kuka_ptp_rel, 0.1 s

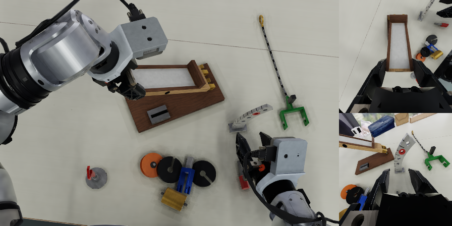R joints -47 -83 103 -32 77 -41 -30, 263 -143 57, 85 31 -42, 22 -94 -26, 41. L joints -88 46 -49 -1 -42 92 -47, 309 66 143, 16 -30 -94, -87 -50 1, 52. Camera 59 -22 681, 35 4 -94, 12 -99 0

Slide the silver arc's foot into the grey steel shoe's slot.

R: GRIP(41.9)
L: PTP_REL {A1 0.86, A2 -0.33, A3 0.27, A4 -0.16, A5 0.24, A6 -0.21, A7 0.50}
L: GRIP(41.3)
